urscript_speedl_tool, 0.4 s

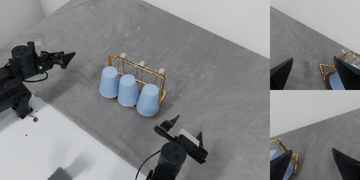R 171 730 380, 46 19 86, 79 34 -50, 82. L -253 744 694, 70 22 68, 68 -51 -53, 81. Camera 896, 1 82 58, 100 -1 0

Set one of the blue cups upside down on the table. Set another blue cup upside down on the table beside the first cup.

speedl(in_tool([-0.019, -0.128, 0.037, 0.34, -0.44, -0.44]), a=5) # right
rq_move(46) # right
speedl(in_tool([-0.034, 0.121, 0.006, -0.06, -0.39, 0.47]), a=5) # left
rq_move(48) # left
